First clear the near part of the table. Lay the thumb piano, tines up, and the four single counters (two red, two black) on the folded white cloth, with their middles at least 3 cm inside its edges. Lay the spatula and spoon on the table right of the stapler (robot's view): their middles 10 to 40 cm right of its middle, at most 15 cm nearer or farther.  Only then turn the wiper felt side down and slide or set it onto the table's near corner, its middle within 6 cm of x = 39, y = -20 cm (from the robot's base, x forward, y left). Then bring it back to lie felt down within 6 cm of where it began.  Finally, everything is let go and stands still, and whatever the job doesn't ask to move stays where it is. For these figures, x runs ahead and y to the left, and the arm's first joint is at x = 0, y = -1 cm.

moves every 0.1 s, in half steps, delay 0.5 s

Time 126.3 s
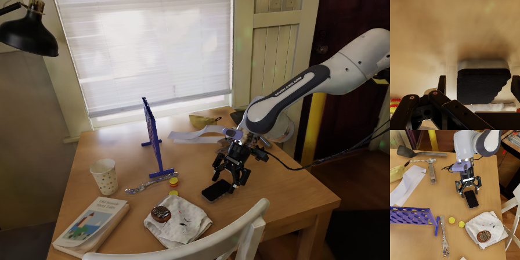C527 R514645413450579463560500420072e633529395

R504498495498500499460
R504498495498500499460
R504498495
R504498495
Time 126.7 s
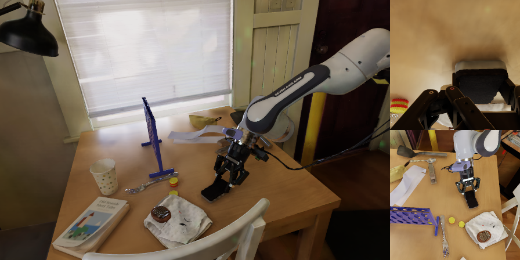C527 R514645414450579464560501420052e633529395

R504498495
R503498497
R503498497
R503498497
R503498497
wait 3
R503484499504502493490
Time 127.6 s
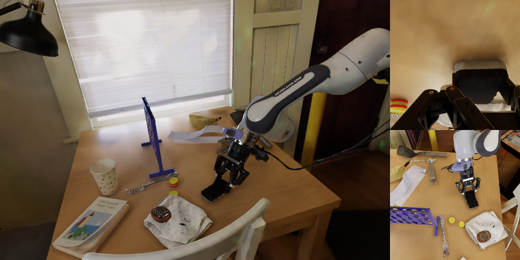C527 R514645413450579463560500420052e633529395

R503468499510504488490
R510450503518508476490
R515436507527510467490
R525438512534512458490
R535442515537512455490
R549450518538512453490
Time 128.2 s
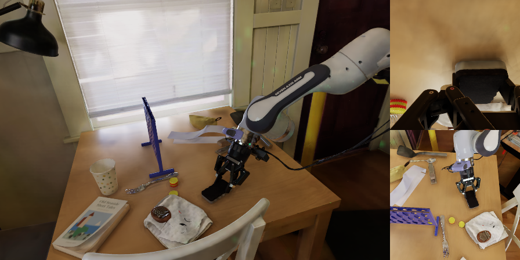C527 R515645413451579463559499420052e632526393

R561458519536512453490
R569464522533512454490
R573466521533512456490
R576468520533512456490
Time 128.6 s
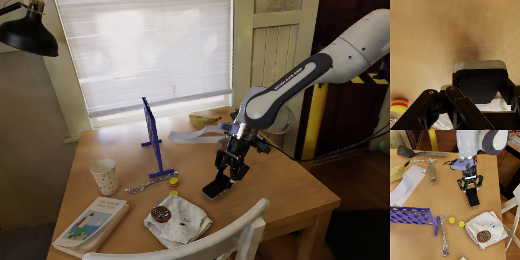C527 R516638412463589473555497416052e627515386

R574468517533512456490
R574470517530510457490
R572470517530510457490
R570472516528510457490
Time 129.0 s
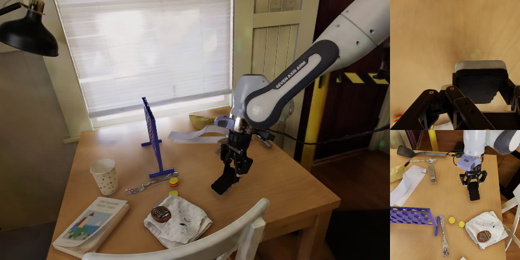C527 R528632414487599489548496412052e620502373

R570474516528508457490
R564478516528508458490
R559480519526508458490
R552482521526508458490
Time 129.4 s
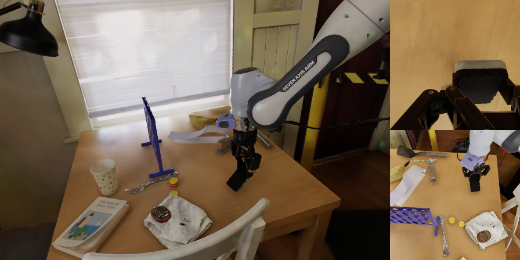C527 R541629416511599500541496409052e617497365

R545484523527508456490
R534488525525506455490
R526496525525506455490
R512508527522506457490
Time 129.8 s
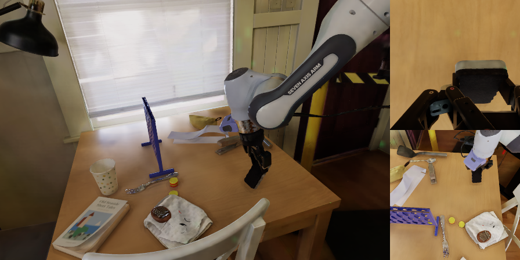C527 R552627416531595507535495407052e615495360

R504518528523506455490
R491530529520504458490
R481536528518504464490
R475538528517502472490
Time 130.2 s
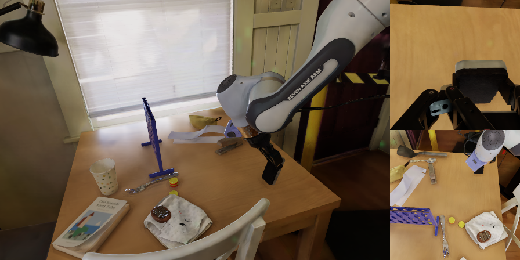C527 R564622417554583512528496404052e610497358

R470536528514498483490
R468534528513496492490
R471530526512494495490
R471526524509494497490
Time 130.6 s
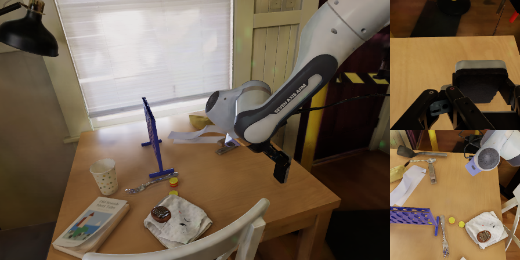C527 R569624417573567513522495403052e602505359

R472520523509494497490
R472516521509494499490
R473514519509494499490
R473512519509494499490
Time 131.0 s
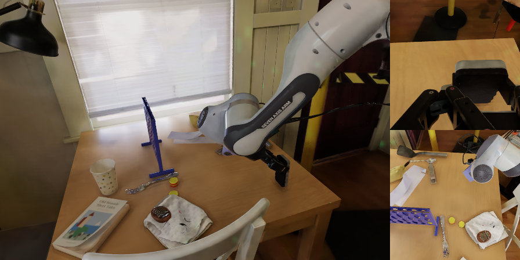C527 R569627418576563513520496402052e598510361

R474512517509494499490
R474514517509492499490
R479514514509494499490
R484512510506496500490
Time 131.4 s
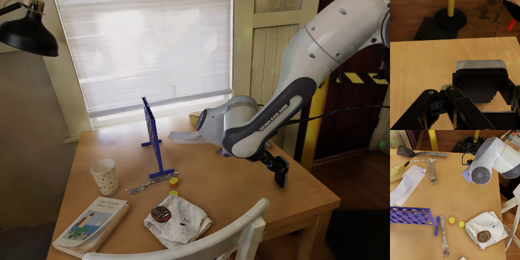C527 R569628418577563513520496402052e597512361

R492508506
R496508505
R498508506
R499508504
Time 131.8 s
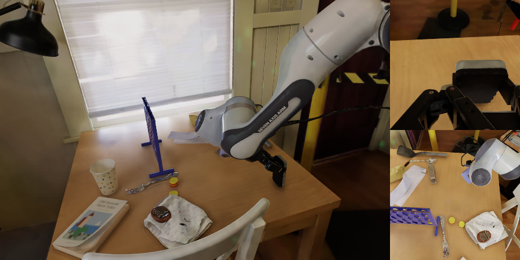C527 R566629419577562516522498402052e596513361

R499508504
R499508502
R499508502
R499508502499500502536
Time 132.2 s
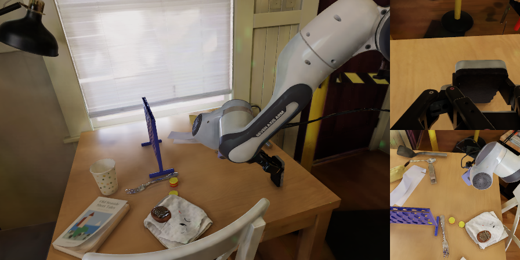C527 R565629420577561518523500403052e595514360

R499508502499500502536
R499506502499500502536
R502502501498500499529
R503492499498500499520
R499488497500500500512
R499486497
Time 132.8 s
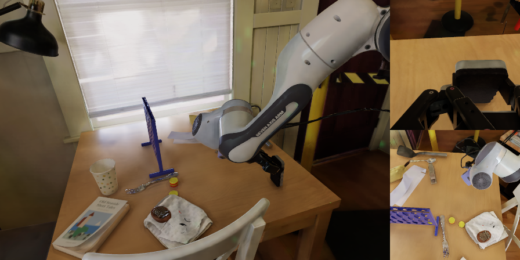C527 R565630420577562518523500403059e595515361

R499488496
R502488494
R502490494
R504490493
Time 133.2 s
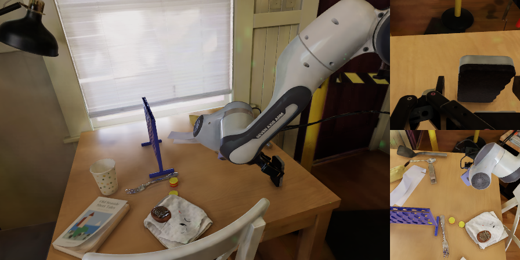C527 R565631421576562518522500403088e595515361

R504492493
R504494493
R506496494
R506496494496500507500
R506498495495500515500
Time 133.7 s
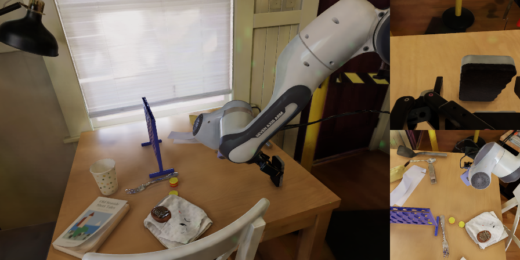C527 R565631421576562518522500403088e595515361

R503498497492500531500
R501500498489500543500
R504498495484502551500
R507496492483502553500
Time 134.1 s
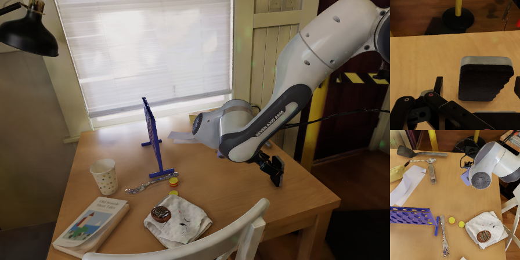C527 R565630420576562518522500403088e596514361

R507494490483502555500
R506496487484502556500
R505496485484500556500
R503496484485500554500
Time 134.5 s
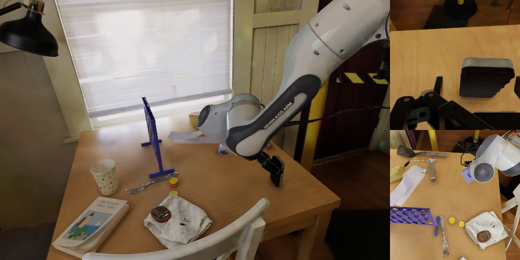C527 R564630421566573517524501403088e601507361

R502494486485500554500
R499494489487502555500
R500494494487502555500
R499492496487502555500
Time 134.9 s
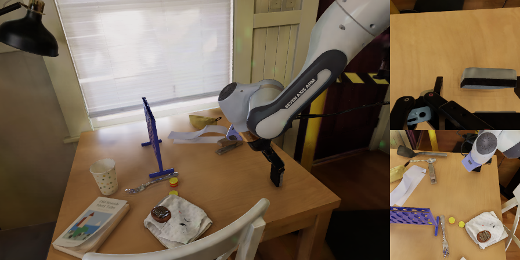C527 R565629421542590510523500403088e614496360

R500494500489500555500
R499494502489500555500
R498496506491502554500
R498496508491502554500
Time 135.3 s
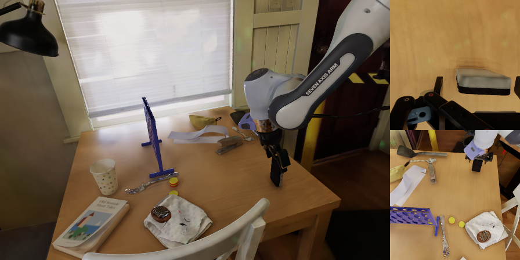C527 R565629420522598504523499403088e622490359

R496498511494502553500
R498498514494502553500
R496498518494502553500
R493500521494504553500
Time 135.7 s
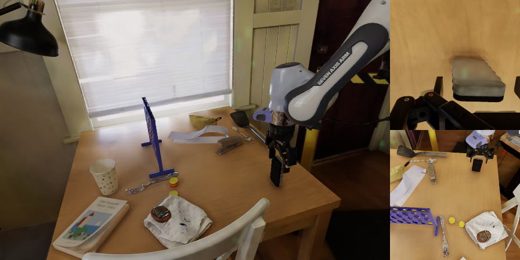C527 R566629418495600496524497403088e631487360

R490504526494504553500
R487508529493506555500
R484508531496506547500
R483506533496506541500
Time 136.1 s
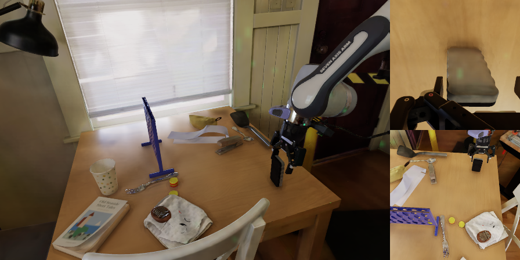C527 R566629416468594489525497403088e641487363

R482504532500506527500
R477498533502508520500
R475494534504508514500
R477490535503508509500
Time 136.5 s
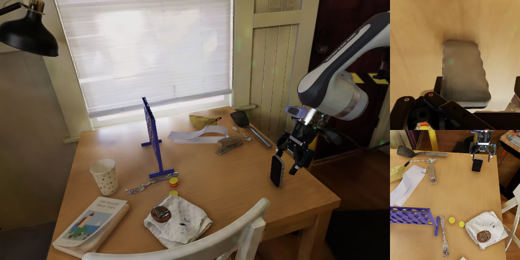C527 R568630416449584484526497403088e652490369

R480490536504508508500
R486492538504508508500
R488494532504506508500
R491498522503504505500
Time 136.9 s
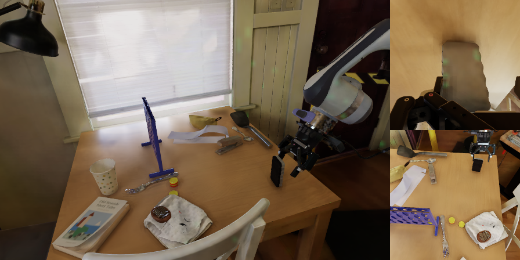C527 R567631415443580482526497404088e658493373

R496502511
R499502504
hold
hold
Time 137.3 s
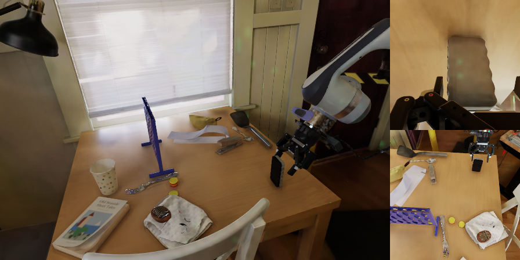C527 R566630418441579485524499403088e658494374

hold
hold
hold
hold
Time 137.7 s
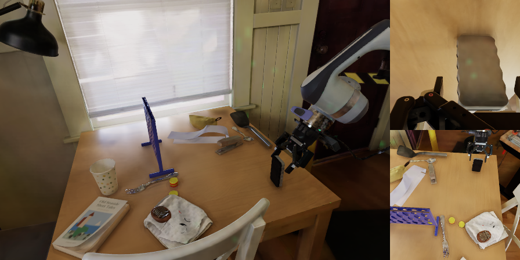C527 R565630420439578486523500403088e659495375

hold
R503500499501500498460
R503500499501500498460
R503500499500500500460
R503500499500500500460
R503500499500500500460
R503500497500500500460
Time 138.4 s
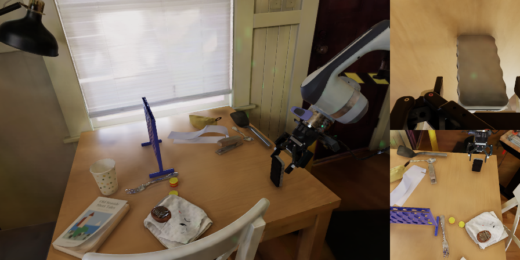C527 R565630420439578486523500403081e659495376

R503500497498500499460
R503500497499500497460
R503500497499500497460
R503500497
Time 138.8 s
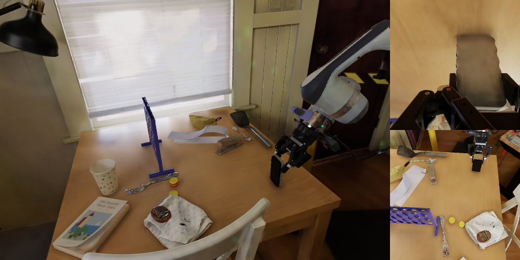C527 R565630420439578486523500403052e659495376

R503500497
R503500497
hold
R503488499501502492490
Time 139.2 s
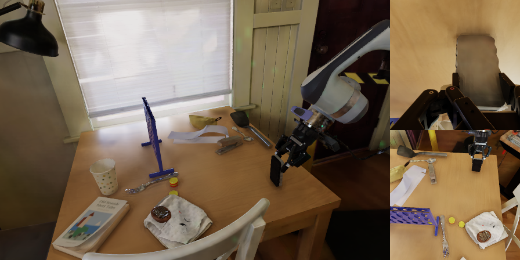C527 R565630420439578486523500403052e659495375

R503476499503504484490
R505466497506506468490
R508462494509508457490
R514468490511508447490
R519476487511508445490
R526488483509510444490
R533498483509512444490
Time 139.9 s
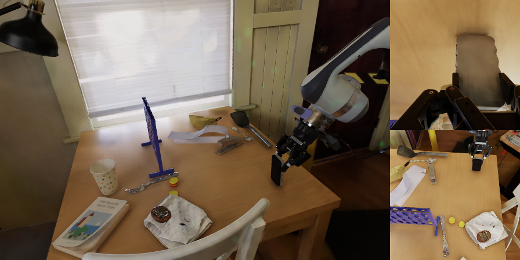C527 R565628420443581488520500402052e655492371

R540510481507512445490
R541518482505512445490
R541524482504514447490
R538526487504514447490
